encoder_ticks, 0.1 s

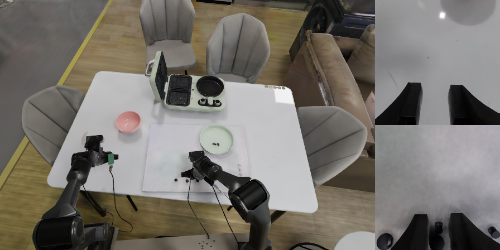R joints 37 109 -64 -8 39 34, 296 -71 20, 17 3 -99, 19 -98 0, 17. L joints 10 73 -43 -5 36 6, 292 347 143, 47 9 -88, 17 -98 -1, 24. Camera -99 -29 1029, 56 3 -83, 9 -100 3
2474,3293,1323,1955,2492,2433,17,2157,2881,1556,1991,2456,2114,24

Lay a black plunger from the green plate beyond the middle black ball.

2472,3277,1310,1962,2521,2421,18,2157,2881,1556,1991,2456,2114,23
